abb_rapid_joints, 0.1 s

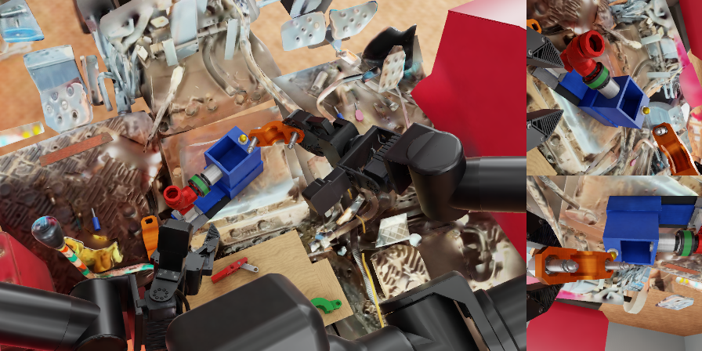R joints -10 -112 21 -147 -9 27 5, 463 -247 319, 79 29 -54, 47 28 84, 38. L joints 61 149 34 -148 103 -25 63, 369 -5 237, 69 -40 -60, -54 -84 -6, 50. Camera 7 4 1167, 41 -16 -90, -38 -93 0
T_ROB_R: MoveAbsJ [-10.1,-112.0,20.8,-147.5,-9.0,27.5,5.3], vmax, fine, tool0;
T_ROB_R: g_MoveTo 37.8;
T_ROB_L: MoveAbsJ [60.7,149.4,34.0,-147.8,102.6,-25.4,63.0], vmax, fine, tool0;
T_ROB_L: g_MoveTo 49.6;

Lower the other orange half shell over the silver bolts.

T_ROB_R: g_MoveTo 0.0;
T_ROB_L: MoveAbsJ [58.3,150.0,33.5,-146.3,108.7,-21.7,61.6], vmax, fine, tool0;
T_ROB_L: g_MoveTo 50.0;
